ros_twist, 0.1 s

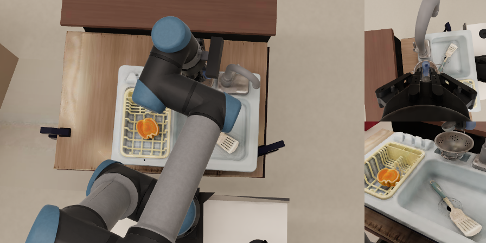R 353 -53 186, -3 -26 -96, -99 11 0, 20. Camera 17 -17 1539, 15 0 -99, 6 -100 1

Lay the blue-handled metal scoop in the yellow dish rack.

twist: {linear: {x: -0.101, y: 0.118, z: -0.049}, angular: {x: 0.05, y: 0.15, z: 0.01}}
gripper: {position: 0.000}
